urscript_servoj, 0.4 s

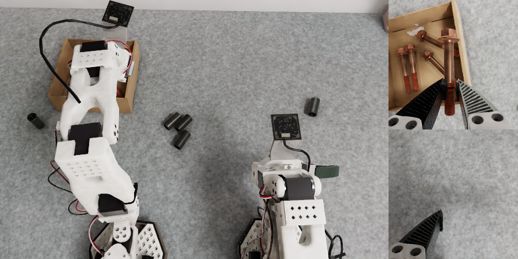R joints -7 -102 91 73 -89, 119 -118 45, 48 3 -88, 2 -100 -2, 111. L joints -14 10 1 50 -108, 282 144 97, 48 6 -88, -18 -97 -17, 10. Camera -64 5 566, 44 2 -90, 1 -100 -2
servoj([-0.1150, -1.7775, 1.5901, 1.2758, -1.5607]) # right
rq_move(0) # right
servoj([-0.2455, 0.1772, 0.0193, 0.8644, -1.8825]) # left
rq_move(233) # left

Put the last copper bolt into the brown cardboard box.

servoj([-0.4024, 0.5886, -0.2070, 0.6652, -2.0390]) # left
rq_move(255) # left
